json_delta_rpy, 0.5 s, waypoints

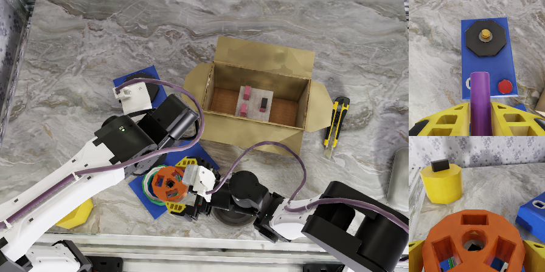R 187 87 103, 22 95 -21, 97 -22 -1, 78. L 302 155 197, 61 26 -75, 38 -92 -1, 15. Camera -3 -5 935, 35 3 -94, 4 -100 -2

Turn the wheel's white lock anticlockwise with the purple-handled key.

{"right": {"position": {"x": 15.0, "y": 28.5, "z": 4.0}, "rotation": {"roll": 3.0, "pitch": -1.2, "yaw": -7.4}, "grip": 0.40}, "left": {"position": {"x": 31.1, "y": 25.1, "z": -20.0}, "rotation": {"roll": -0.9, "pitch": -0.7, "yaw": 3.7}, "grip": 0.00}}
